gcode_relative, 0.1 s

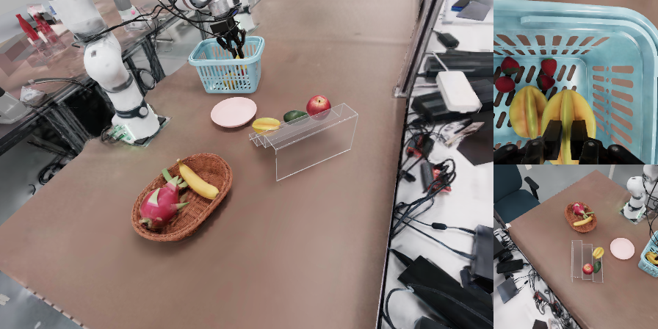R 287 426 154, 20 4 -98, 96 18 20, 9. Camera 880 -591 706, -38 57 -73, 90 41 -15

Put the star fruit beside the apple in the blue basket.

G91 G1 X1.5 Y1.0 Z-12.0 A-0.2 B-0.1 C0.0 S0.1
